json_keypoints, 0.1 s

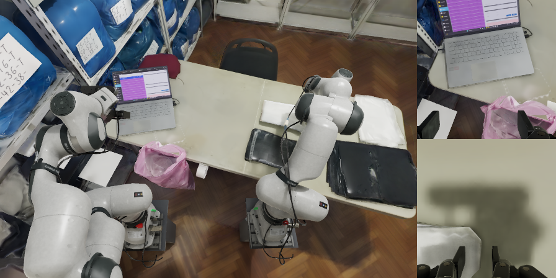R 596 -701 33, 4 -3 -100, -35 -94 1, 35. L 351 371 383, 47 1 -88, -2 -100 -2, 89. Camera -164 -15 1160, 46 -1 -89, -2 -100 0
{"right": {"points": [591.1, -697.7, 152.5, 605.2, -675.5, 32.3, 585.9, -726.7, 33.0]}, "left": {"points": [295.4, 370.3, 489.5, 350.2, 316.7, 382.2, 352.3, 425.9, 384.4]}}

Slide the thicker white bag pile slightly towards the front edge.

{"right": {"points": [590.9, -696.8, 155.2, 604.8, -674.3, 34.9, 585.3, -725.8, 35.6]}}
